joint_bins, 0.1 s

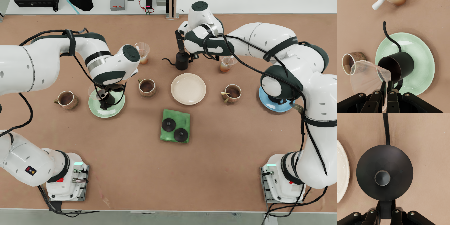R joints 31 49 5 -75 -5 125 -63, 612 -107 64, 0 0 -100, 98 19 0, 18. L joints -32 0 -12 -137 26 114 -56, 347 327 157, 2 50 -87, -5 -87 -50, 7. Camera -92 12 1041, 35 1 -94, 1 -100 -1

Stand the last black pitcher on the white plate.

129 120 128 122 129 126 134 0 128 131 128 127 130 131 126 0
